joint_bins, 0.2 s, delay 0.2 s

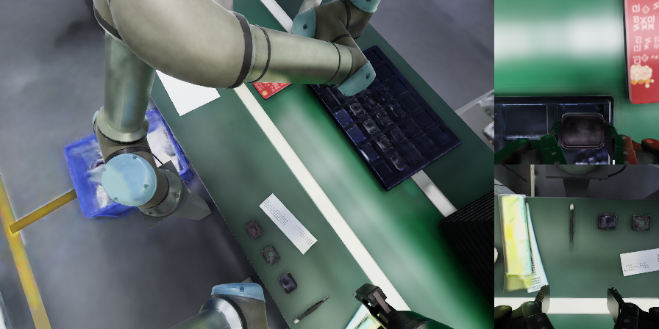R joints 64 -121 127 -96 -90 -25, 300 -260 225, 0 0 -100, 0 100 0, 66. L joints 81 -59 91 -123 -90 -5, 665 291 53, 0 0 -100, 6 100 0, 48. Camera 175 11 765, 14 22 -96, 84 -54 0

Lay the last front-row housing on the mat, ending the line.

128 128 128 128 128 128 193 121 121 135 127 128 121 21
